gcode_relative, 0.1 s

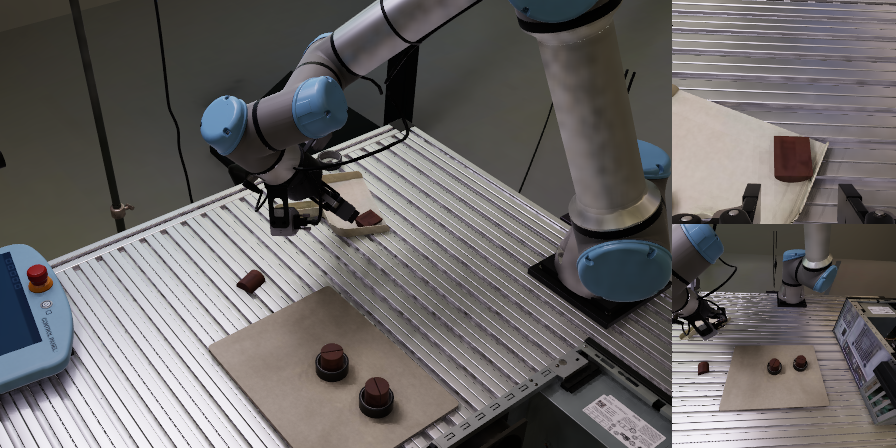R 268 -333 71, -64 0 -76, -1 100 0, 46. Camera 931 535 891, -47 -63 -62, -80 60 0

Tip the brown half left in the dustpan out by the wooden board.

G91 G1 X-10.6 Y0.3 Z0.5 A-2.4 B-0.1 C0.3 S46.3
